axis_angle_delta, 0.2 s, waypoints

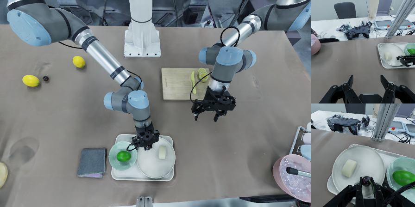R 751 13 37, 48 12 -87, 24 -97 0, 31. L 664 281 177, 49 -6 -87, -12 -99 0, 87. Camera 857 2 808, -41 8 -91, 6 100 6

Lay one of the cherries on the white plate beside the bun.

right position: -0.2 0.3 -0.2; gripper: 4.2
left rotation: 0.80 -0.02 0.60 0.1; gripper: 8.7
